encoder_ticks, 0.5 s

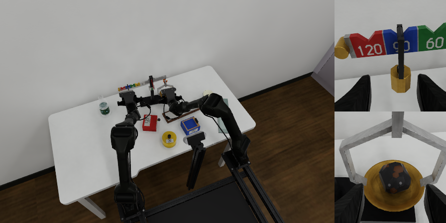R joints 36 127 -75 73 -40 -47, 513 -118 91, 87 -15 -46, -16 -99 0, 50. L joints -22 123 -76 -30 -33 22, 563 115 157, 96 -14 -26, -14 -99 0, 39. Camera -316 243 1181, 53 -23 -81, -40 -92 0
2458,3497,1194,2880,1589,1518,50,1800,3452,1181,1710,1675,2300,39

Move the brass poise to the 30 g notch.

2459,3496,1195,2881,1589,1518,50,1801,3520,1108,1716,1681,2303,40
